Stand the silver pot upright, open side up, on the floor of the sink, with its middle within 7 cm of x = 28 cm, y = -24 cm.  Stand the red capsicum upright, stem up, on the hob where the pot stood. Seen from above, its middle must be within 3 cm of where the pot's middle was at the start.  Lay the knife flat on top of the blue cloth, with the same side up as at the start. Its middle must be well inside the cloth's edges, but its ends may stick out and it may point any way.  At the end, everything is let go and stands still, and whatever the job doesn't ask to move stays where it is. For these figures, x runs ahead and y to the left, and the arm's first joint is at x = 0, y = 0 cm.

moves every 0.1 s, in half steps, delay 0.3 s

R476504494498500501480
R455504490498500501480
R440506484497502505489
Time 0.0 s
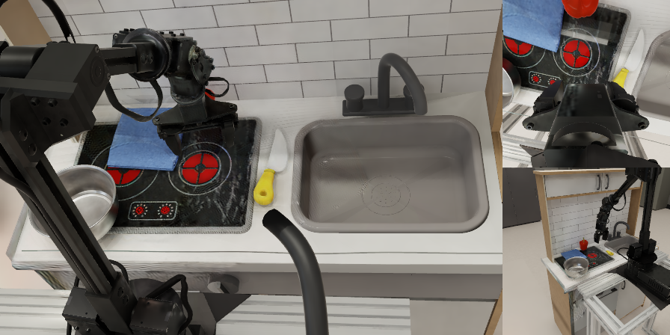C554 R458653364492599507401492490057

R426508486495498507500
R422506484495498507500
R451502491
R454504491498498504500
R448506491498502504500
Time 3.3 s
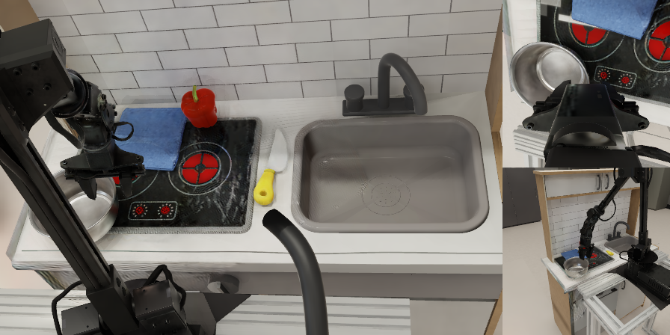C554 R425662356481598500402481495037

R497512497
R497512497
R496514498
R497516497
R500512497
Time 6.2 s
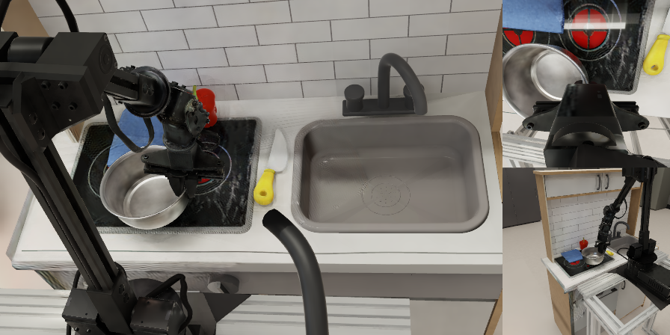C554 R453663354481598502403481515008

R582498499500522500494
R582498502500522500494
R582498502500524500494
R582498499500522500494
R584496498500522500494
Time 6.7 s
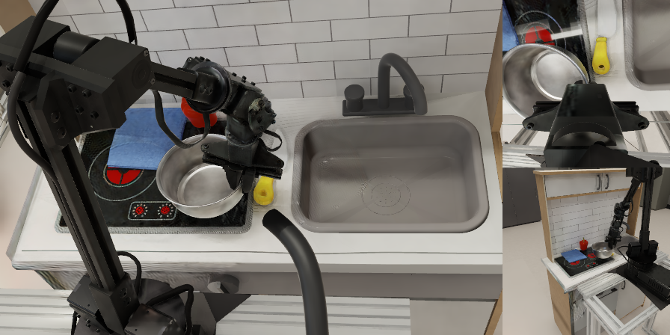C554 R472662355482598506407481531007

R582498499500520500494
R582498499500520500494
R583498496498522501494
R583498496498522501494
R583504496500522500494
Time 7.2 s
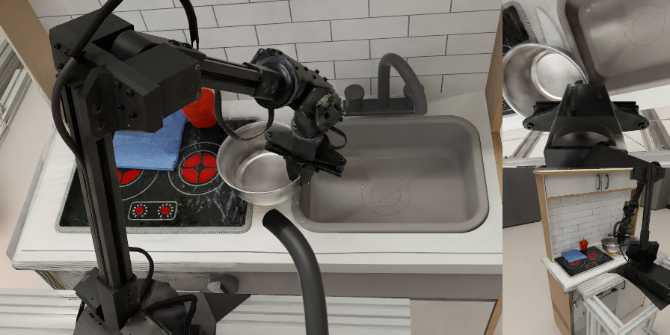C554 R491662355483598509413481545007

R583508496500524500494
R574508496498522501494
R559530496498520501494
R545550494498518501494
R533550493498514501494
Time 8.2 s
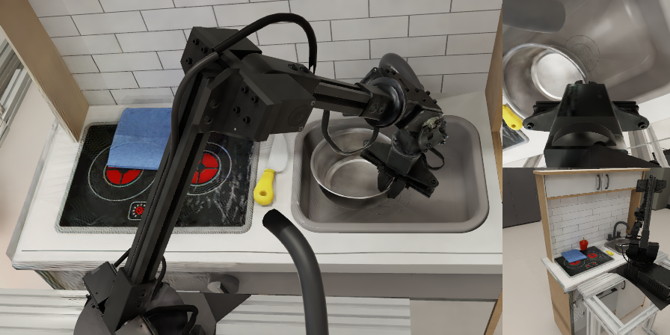C554 R515675355484598510424481562007

R508516501
R511508501
R511508501
R511510501
R511512501
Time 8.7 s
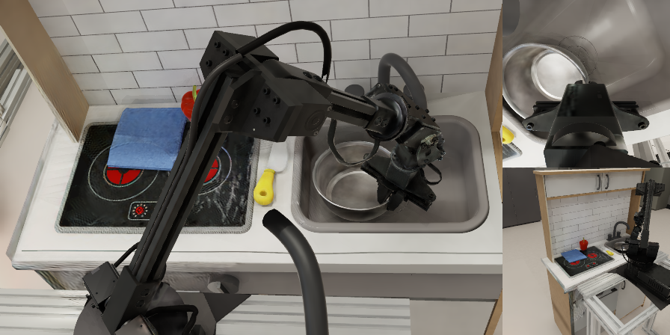C554 R515680355483598510425481564007

R511510501
R511504501502504499520
R510502500502504499520
R510502500502504499515
R511498501
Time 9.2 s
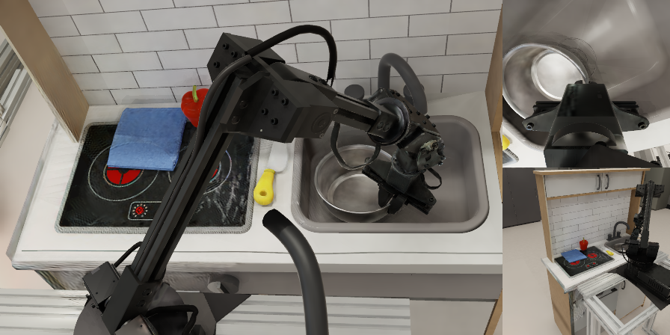C554 R515683355484598511425481564011

R510498500
R510500500
R508498501
hold
hold
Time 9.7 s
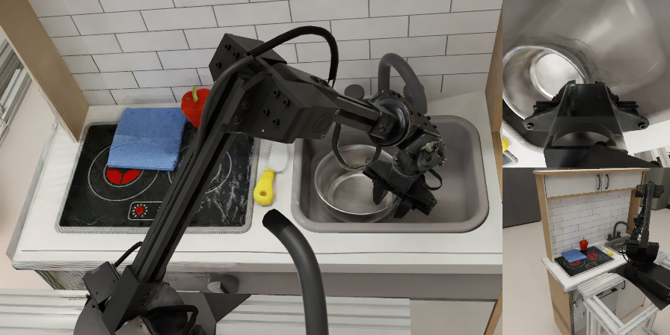C554 R516683355484598511426481564026

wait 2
R502478499
R503454497
R488426502502496499531
R474402509503494497531
R453422518505488493518
R435450525506482492500
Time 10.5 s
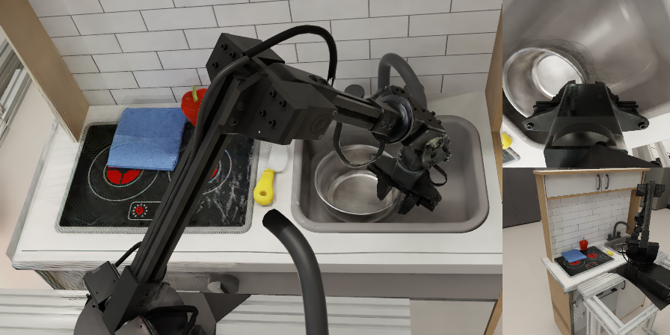C554 R517676356486598513426480564038

R426466530506478492500
R427474537508476491500
R427478537508476491500
R423482535508476491500
R447490523505484493500
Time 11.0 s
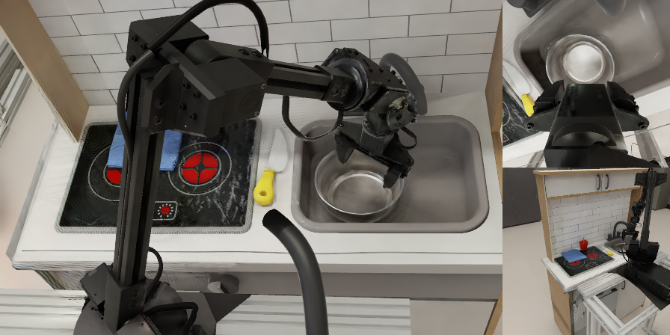C554 R505663359490598517419482556056

R448488522505482493500
R436486527506480492500
R423484533508476491500
R447490523506484495500
R447490521505486496500
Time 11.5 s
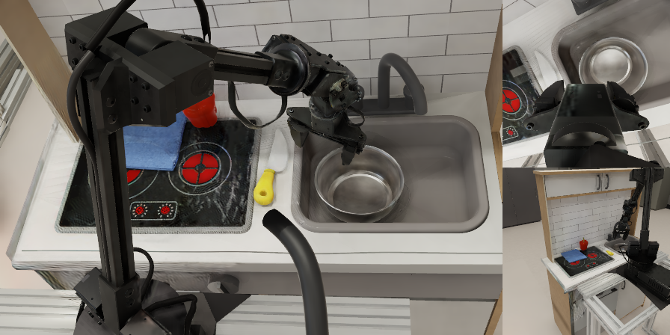C554 R493660366495597522411486543056

R435488525506484492500
R422484531508478491500
R444490520503482495500
R447490518503484495500
R437488524506482492500
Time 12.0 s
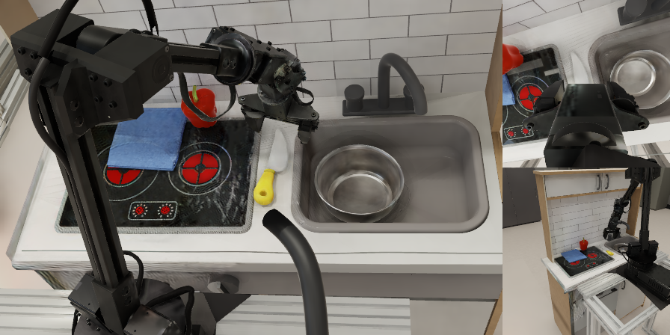C554 R479657373498596528405489530056

R423484530509476490500
R446492516505484493500
R450494515502486496500
R450494518503488495500
R447492521506486495500
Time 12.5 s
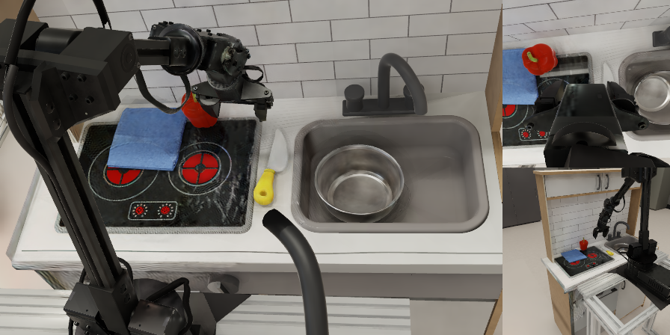C554 R467654379500594533402493518056

R453494518505486496500
R462494513503490497500
R472496510503492497500
R476500509
R481502511
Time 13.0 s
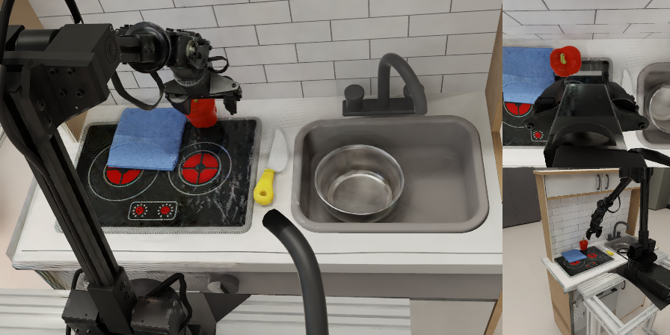C554 R458654382500594534401496511056

R481502511
R481506508
R481508508
R479506509
R484504506500496497500
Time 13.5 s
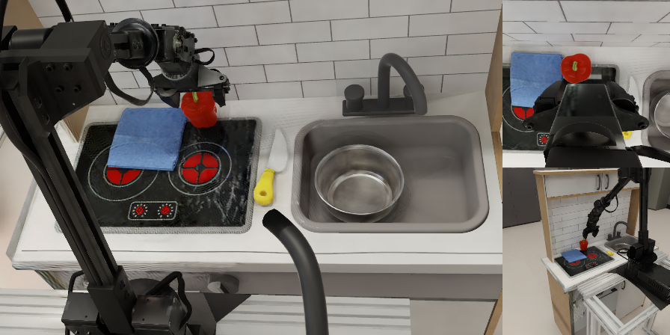C554 R455654384500593536401497510056

R488504502
R490502500
R492502499
R492500499
R493500501
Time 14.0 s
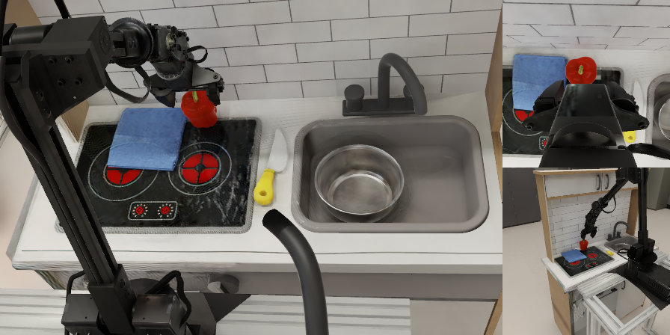C554 R453654386501593536400498509056

R494502499
R496500501
hold
hold
hold
